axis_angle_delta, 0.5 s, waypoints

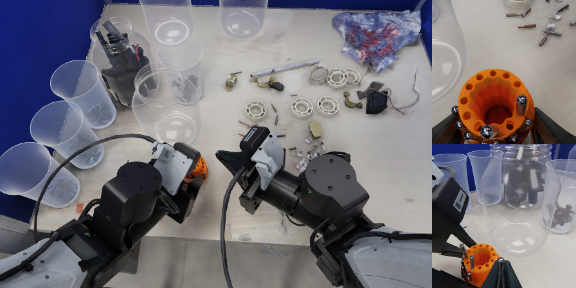R 247 10 114, 54 82 -20, 84 -55 -1, 3. L 245 77 43, 72 -40 -57, -49 -87 -1, 53. Camera 51 4 564, 44 4 -90, 5 -100 -2

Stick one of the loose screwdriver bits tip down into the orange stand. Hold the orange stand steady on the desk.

right position: 1.6 3.6 -1.2; rotation: -0.23 0.84 -0.49 0.4; gripper: 0.0
left position: -0.1 0.1 -0.2; rotation: 0.30 0.91 0.30 0.7; gripper: 4.2
